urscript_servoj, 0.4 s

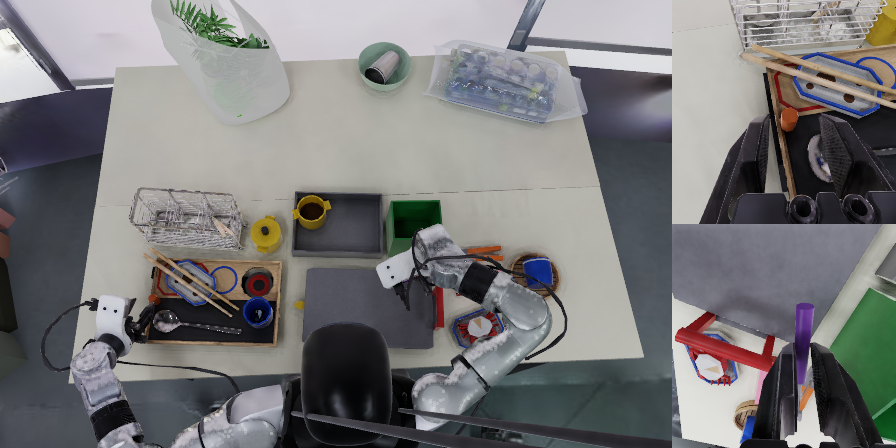R joints -106 -73 95 -20 22 33 72, 257 -158 111, 1 -2 -100, 94 34 0, 9. L joints 41 71 45 7 -57 20 -48, 211 388 111, 77 -20 -61, -24 -97 2, 34. Camera -26 20 1103, 37 -1 -93, -3 -100 0
servoj([-1.8500, -1.2776, 1.6603, -0.3548, 0.3770, 0.5728, 1.2564]) # right
rq_move(226) # right
servoj([0.7164, 1.2307, 0.7849, 0.1247, -0.9958, 0.3467, -0.8410]) # left
rq_move(149) # left

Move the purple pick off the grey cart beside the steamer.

servoj([-1.8253, -1.4870, 1.6866, -0.3038, 0.4135, 0.6411, 1.2674]) # right
rq_move(255) # right
rq_move(148) # left
